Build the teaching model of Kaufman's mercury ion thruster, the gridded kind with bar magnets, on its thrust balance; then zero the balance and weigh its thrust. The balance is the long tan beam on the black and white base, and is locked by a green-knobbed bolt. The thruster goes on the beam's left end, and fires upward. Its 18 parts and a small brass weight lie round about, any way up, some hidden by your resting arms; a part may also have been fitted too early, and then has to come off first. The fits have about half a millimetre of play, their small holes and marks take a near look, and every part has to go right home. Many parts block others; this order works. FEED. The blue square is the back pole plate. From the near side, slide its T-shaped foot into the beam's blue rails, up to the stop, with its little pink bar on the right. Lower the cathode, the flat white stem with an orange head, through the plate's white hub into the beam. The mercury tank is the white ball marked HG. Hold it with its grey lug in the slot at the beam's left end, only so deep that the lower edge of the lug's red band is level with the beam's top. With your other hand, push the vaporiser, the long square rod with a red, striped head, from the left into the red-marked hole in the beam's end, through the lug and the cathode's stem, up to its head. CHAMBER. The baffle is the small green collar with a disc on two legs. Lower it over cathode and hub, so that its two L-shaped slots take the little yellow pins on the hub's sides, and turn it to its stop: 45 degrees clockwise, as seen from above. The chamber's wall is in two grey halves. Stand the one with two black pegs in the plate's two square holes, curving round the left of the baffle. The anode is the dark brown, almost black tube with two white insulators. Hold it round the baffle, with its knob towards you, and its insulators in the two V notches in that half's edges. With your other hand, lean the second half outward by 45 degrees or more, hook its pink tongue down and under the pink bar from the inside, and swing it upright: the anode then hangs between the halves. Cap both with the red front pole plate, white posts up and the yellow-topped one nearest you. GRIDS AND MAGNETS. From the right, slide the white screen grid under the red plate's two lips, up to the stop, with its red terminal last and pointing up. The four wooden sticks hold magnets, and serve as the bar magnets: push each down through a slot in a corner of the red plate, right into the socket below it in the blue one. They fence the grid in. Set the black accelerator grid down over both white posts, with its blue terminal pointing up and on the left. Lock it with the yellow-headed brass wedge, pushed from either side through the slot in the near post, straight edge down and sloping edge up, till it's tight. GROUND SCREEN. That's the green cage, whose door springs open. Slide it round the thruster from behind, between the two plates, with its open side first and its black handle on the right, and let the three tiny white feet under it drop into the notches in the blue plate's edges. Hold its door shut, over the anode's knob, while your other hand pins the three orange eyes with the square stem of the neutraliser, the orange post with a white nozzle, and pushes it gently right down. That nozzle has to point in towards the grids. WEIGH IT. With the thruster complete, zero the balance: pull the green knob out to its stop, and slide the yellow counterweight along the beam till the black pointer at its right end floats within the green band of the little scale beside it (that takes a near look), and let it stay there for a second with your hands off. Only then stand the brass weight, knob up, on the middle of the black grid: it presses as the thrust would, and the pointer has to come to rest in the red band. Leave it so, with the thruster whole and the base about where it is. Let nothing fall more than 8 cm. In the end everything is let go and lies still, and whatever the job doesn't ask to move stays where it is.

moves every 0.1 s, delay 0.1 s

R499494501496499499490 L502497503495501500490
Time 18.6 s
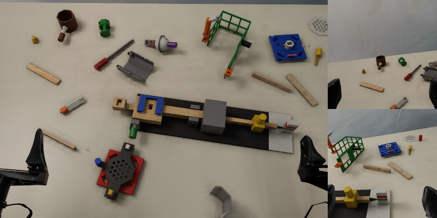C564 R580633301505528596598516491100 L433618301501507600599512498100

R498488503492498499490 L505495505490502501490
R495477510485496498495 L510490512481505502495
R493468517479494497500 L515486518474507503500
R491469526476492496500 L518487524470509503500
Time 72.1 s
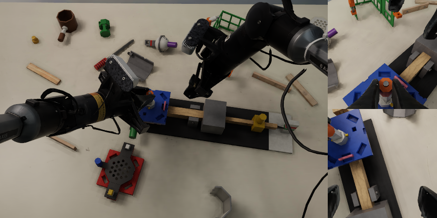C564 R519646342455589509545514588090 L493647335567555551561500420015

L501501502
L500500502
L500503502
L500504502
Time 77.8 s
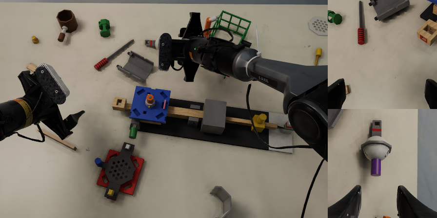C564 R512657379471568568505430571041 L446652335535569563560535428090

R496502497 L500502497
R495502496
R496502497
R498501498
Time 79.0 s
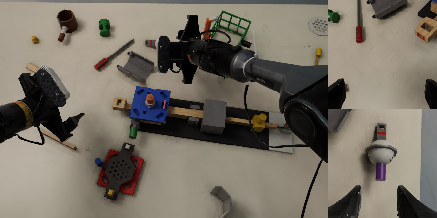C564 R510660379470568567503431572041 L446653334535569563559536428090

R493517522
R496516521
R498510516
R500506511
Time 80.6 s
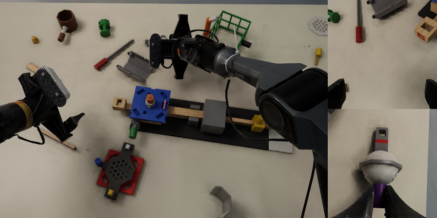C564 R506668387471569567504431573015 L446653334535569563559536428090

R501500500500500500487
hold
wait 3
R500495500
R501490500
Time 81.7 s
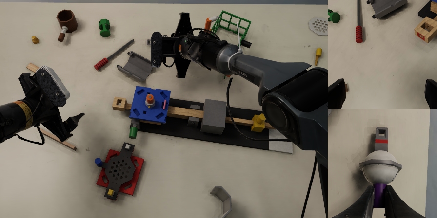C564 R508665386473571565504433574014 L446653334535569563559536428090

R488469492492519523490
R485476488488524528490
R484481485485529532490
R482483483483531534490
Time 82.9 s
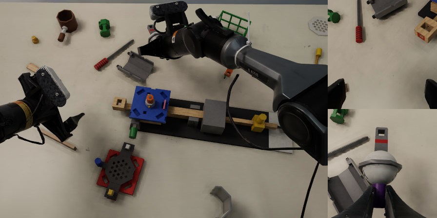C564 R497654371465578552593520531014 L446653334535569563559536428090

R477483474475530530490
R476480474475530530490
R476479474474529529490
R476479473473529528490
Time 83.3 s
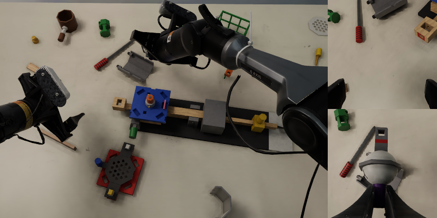C564 R491650363459580543585551487014 L446653334535569563559536428090

R475478472471529527490
R475478472470528527490
R475476471469528526490
R475474471468527526490
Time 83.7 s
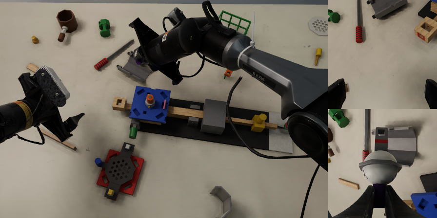C564 R484645355450580533556559442014 L446653334535569563559536428090

R475473470467526525490
R475473469466525524490
R475472468465524523490
R475471468464523523490
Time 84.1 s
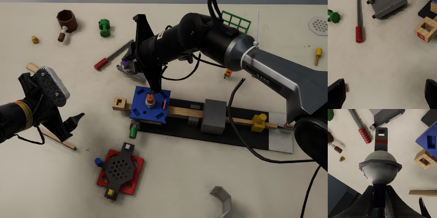C564 R477638347439576522519541411014 L446653334535569563559536428090

R478480471467520520490
R480490474471516517490
R486507481480510512490
R490520487488505507490
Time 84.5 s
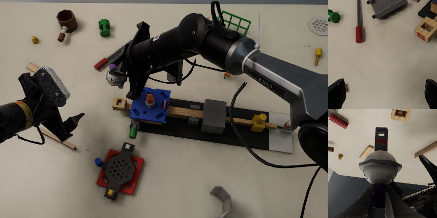C564 R472633340429570512491509401014 L446653334535569563559536428090

R493520493495502504490
R495518497
R496510498
R496503498
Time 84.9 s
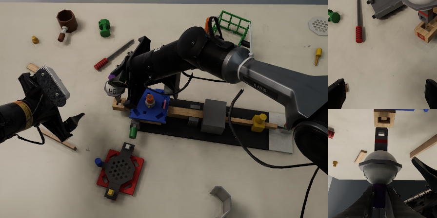C564 R471640338427568510488501401014 L446653334535569563559536428090

R496500498
R496500498
R496500497
R496500497
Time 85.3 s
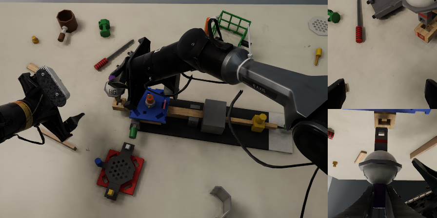C564 R471640338427567510488501401014 L446653334535569563559536428090

R496500498
R497500498
hold
hold
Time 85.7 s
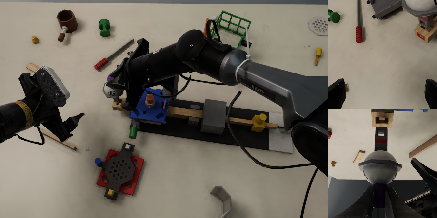C564 R470640337426567509488501401014 L446653334535569563559536428090

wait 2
R503500501499500500490
R506500502498500501490
R505502501
R504503500
R503505499
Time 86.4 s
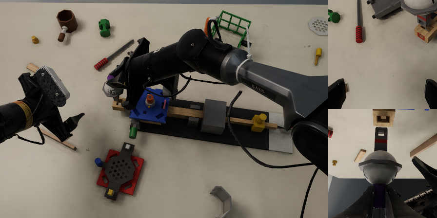C564 R470640338426566510487500401014 L446653334535569563559536428090

R503506499
R503505499
R503504499
R503502500
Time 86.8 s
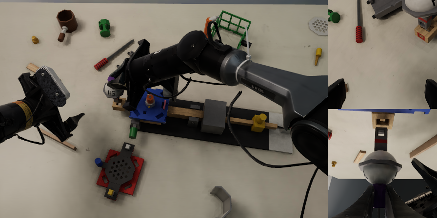C564 R470641338426566509488500401014 L446653334535569563559536428090

R503502500
R503502500
R502502499
R501501499
R500501498
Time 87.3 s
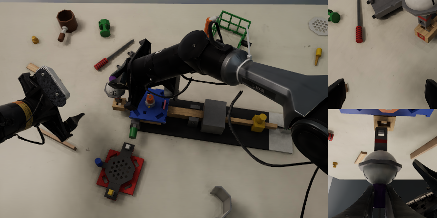C564 R471641338426566510487500401014 L446653334535569563559536428090

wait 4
R500498499
R500496498
R500498498
R500499498
R500500498
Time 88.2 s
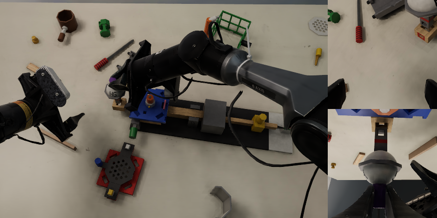C564 R471642337426567508488499401014 L446653334535569563559536428090

R499500499
R499498500
R498497500
R499497500
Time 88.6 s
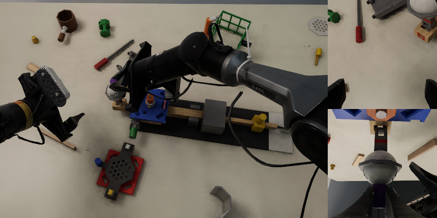C564 R471642337426567508488499401014 L446653334535569563559536428090

R499498500
R499498500
R499497500
R499498501
R499498501
R499498501
R499498501
R500498500
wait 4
R500495502
R500492503
R500494503
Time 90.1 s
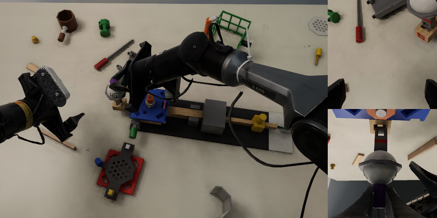C564 R471642337426567508488499401014 L446653334535569563559536428090

R499497502
R500500500
R500502500
hold
hold
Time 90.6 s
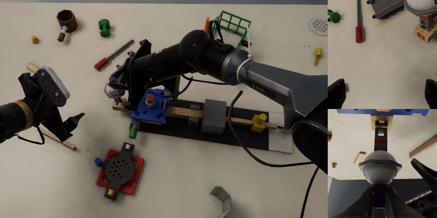C564 R471641338426566509487499401014 L446653334535569563559536428090

hold
hold
R500501500
R501501499
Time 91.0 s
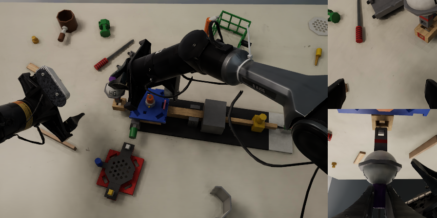C564 R471641338426566509487499401014 L446653334535569563559536428090

R501502499
R501503499
R501504499
R501505499
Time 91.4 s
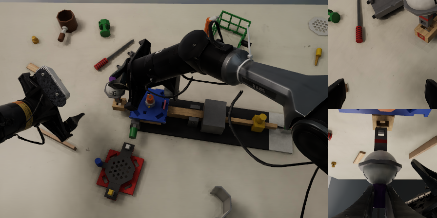C564 R471641338426566509488500401014 L446653334535569563559536428090

R501507500
R501509500
R501511500
R501513500
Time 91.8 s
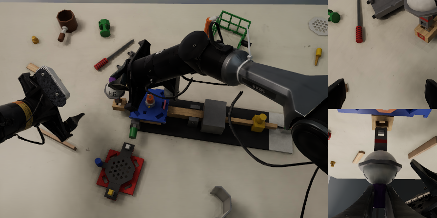C564 R471641337425566509489500401014 L446653334535569563559536428090

R501512500
R501509500
R501507500
R501507501
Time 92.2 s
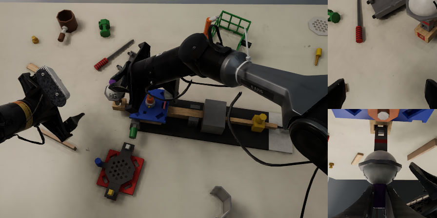C564 R471643337425566508489500401014 L446653334535569563559536428090

R501507500
R501507500
R501506501
R501506501
R501505501
R501505501
R501505501
R501505500
R501504501
R501504501
R501504501
R501504500
R501504500
R501504500
R501504500
R501504501
R501504501
R500501500
R498498499499499499490
R500498500
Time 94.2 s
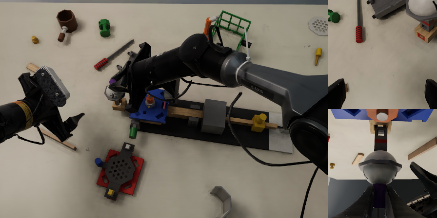C564 R471643337425565508488499401014 L446653334535569563559536428090

R502498501
R502498500
R502498499
R503498499
R503499499
R502502498
R500504497
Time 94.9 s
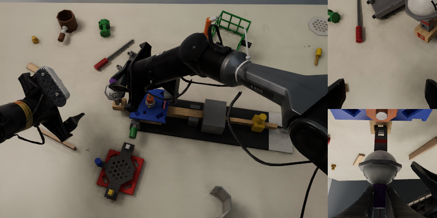C564 R471643337425566508487498401014 L446653334535569563559536428090

R500504498
R500503498
R500503498
R501503498
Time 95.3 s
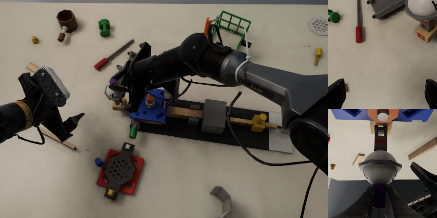C564 R471643337425566508488498401014 L446653334535569563559536428090

R500503498
R500503498
R500503498
R500503498
R500503498
R500503498
R500503498
R500503498
R500503498
R500497498
R500491498500499500490
R500490498
R500488498
R499486498
